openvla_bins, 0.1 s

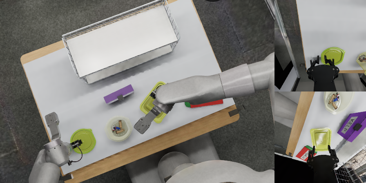R 92 39 1265, -1 8 100, -79 -61 4, 58. L -269 225 1346, 0 7 100, 90 -44 4, 23. Camera 1378, 0 -8 -100

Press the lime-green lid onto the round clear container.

128 128 128 128 128 128 209 128 128 128 128 128 128 48
